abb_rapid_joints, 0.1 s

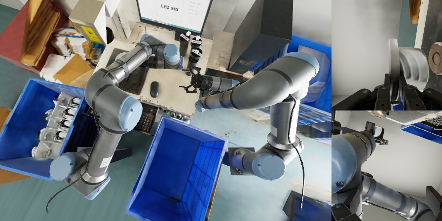R joints -55 -137 -117 74 135 159, 463 -81 187, 17 99 0, -93 16 -34, 87. L joints -123 -147 -51 -146 155 -79, 601 216 146, 13 98 -12, 1 -13 -99, 14. Camera 102 0 868, 24 0 -97, 0 -100 0
T_ROB_R: MoveAbsJ [-55.1,-137.0,-117.0,74.2,134.9,159.2], vmax, fine, tool0;
T_ROB_R: g_MoveTo 87.0;
T_ROB_L: MoveAbsJ [-122.7,-147.5,-50.8,-146.0,154.5,-78.6], vmax, fine, tool0;
T_ROB_L: g_MoveTo 14.1;

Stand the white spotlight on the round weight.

T_ROB_R: g_MoveTo 87.6;
T_ROB_L: MoveAbsJ [-122.2,-149.6,-49.5,-151.1,156.6,-82.8], vmax, fine, tool0;
T_ROB_L: g_MoveTo 0.3;
